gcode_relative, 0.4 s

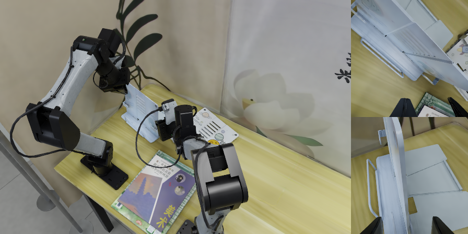R 235 132 133, 28 85 -44, 93 -36 -10, 37. L 201 267 238, 36 -6 -93, 55 -79 27, 0. Camera -238 -290 896, 52 39 -76, 60 -80 0

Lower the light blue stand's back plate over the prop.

T1 G91 G1 X18.0 Y32.3 Z-21.0 A2.6 B4.3 C-0.7 S20.7
